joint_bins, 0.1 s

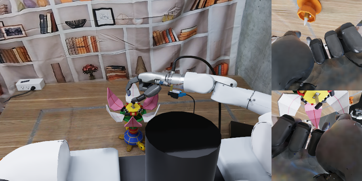R joints -19 -62 -52 -117 7 7 16, 481 21 275, -21 67 -71, -90 -42 -13, 22, tips -31 -156 226, -28 -184 226, -7 -148 128, 12 -151 122, 32 -151 116. L joints 84 44 -38 -62 10 -48 -23, 384 563 110, 39 -58 -72, 85 52 3, 21, tips -40 152 229, -40 181 229, -12 147 136, 10 150 133, 29 151 125. Camera -204 71 813, 80 -8 -59, -10 -99 0

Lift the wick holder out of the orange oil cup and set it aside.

128 128 128 128 128 128 128 64 128 128 128 128 128 128 128 128 128 128 128 128 128 128 128 128 128 128 128 129 129 130 63 128 128 128 128 128 128 128 128 128 128 128 128 128 128 128
